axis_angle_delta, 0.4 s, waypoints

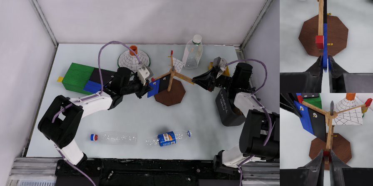R 361 -206 201, 40 91 -11, 92 -40 0, 9. L 352 -7 151, 46 -82 -33, -87 -49 0, 5. Camera -180 27 983, 51 2 -86, 2 -100 -1

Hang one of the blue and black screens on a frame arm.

right position: 0.0 0.0 0.0; gripper: 0.0
left position: 0.0 0.0 -0.1; rotation: 0.96 -0.26 -0.13 0.1; gripper: 2.2
